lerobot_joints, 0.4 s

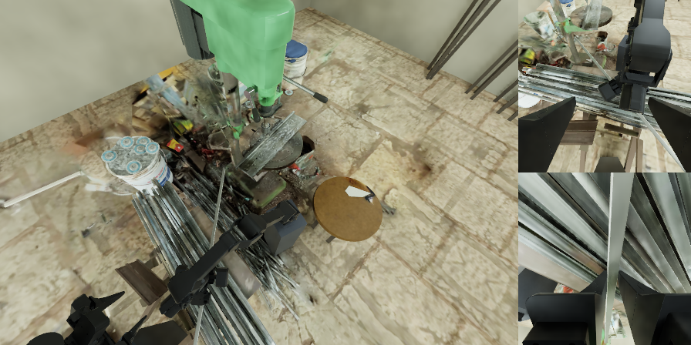R joints 14 136 117 -85 14 -44, 46 1 -12, 23 -24 -94, 70 71 -1, 10. L joints -2 48 70 -63 -2 1, 47 176 242, 17 -75 -64, -98 -20 -3, 86. Camera -155 -87 896, 38 -34 -86, -66 -75 0
{"right_j1.pos": 13.6, "right_j2.pos": 135.6, "right_j3.pos": 116.5, "right_j4.pos": -85.1, "right_j5.pos": 13.5, "right_j6.pos": -44.2, "right_grip.pos": 12, "left_j1.pos": -1.8, "left_j2.pos": 47.6, "left_j3.pos": 70.1, "left_j4.pos": -62.6, "left_j5.pos": -1.6, "left_j6.pos": 0.6, "left_grip.pos": 100}

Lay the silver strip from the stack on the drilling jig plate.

{"right_j1.pos": 15.4, "right_j2.pos": 129.9, "right_j3.pos": 114.5, "right_j4.pos": -84.7, "right_j5.pos": 18.2, "right_j6.pos": -41.4, "right_grip.pos": 0, "left_j1.pos": -1.8, "left_j2.pos": 47.6, "left_j3.pos": 70.1, "left_j4.pos": -62.6, "left_j5.pos": -1.6, "left_j6.pos": 0.6, "left_grip.pos": 100}
